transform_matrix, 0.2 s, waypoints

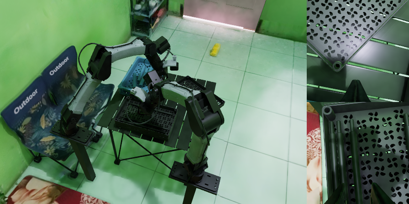R 169 11 127, -3 52 -85, 100 -2 -4, 26. L 417 -25 121, 6 -48 -88, -95 -31 11, 0. Camera -497 -318 1034, 61 25 -75, 37 -93 0
right matrix: 0.041 0.999 -0.027 0.169 0.853 -0.021 0.522 0.011 0.521 -0.044 -0.853 0.127; gripper: 0.026
left matrix: 0.320 -0.946 0.057 0.417 -0.823 -0.308 -0.477 -0.025 0.469 0.106 -0.877 0.121; gripper: 0.000

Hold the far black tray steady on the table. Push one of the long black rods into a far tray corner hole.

right matrix: -0.036 0.999 -0.032 0.165 0.818 0.048 0.574 0.036 0.575 -0.005 -0.818 0.100; gripper: 0.025
left matrix: 0.126 -0.989 0.073 0.433 -0.797 -0.145 -0.587 -0.089 0.591 0.016 -0.807 0.091
